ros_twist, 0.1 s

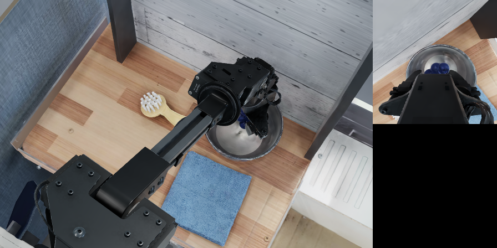R 388 -35 61, 16 2 -99, -56 -82 -10, 40. Camera 80 -112 770, 33 18 -93, 49 -87 0

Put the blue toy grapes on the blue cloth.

twist: {linear: {x: 0.013, y: 0.003, z: 0.042}, angular: {x: -0.01, y: -0.06, z: 0.00}}
gripper: {position: 0.000}
